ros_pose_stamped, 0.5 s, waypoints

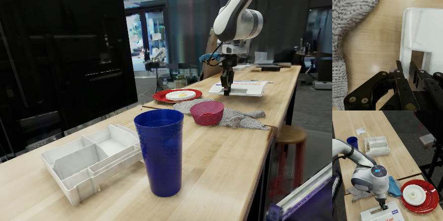R 497 -62 52, 0 0 -100, 44 -90 0, 19. Camera -65 588 268, 82 -47 -32, -52 -85 -8
pose: {position: {x: 0.4972, y: -0.0618, z: 0.0524}, orientation: {x: -0.974, y: -0.227, z: -0.002, w: 0.000}}
gripper: {position: 0.0188}

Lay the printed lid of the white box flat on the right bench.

pose: {position: {x: 0.4948, y: -0.0623, z: 0.0537}, orientation: {x: -0.974, y: -0.228, z: -0.001, w: 0.000}}
gripper: {position: 0.0000}
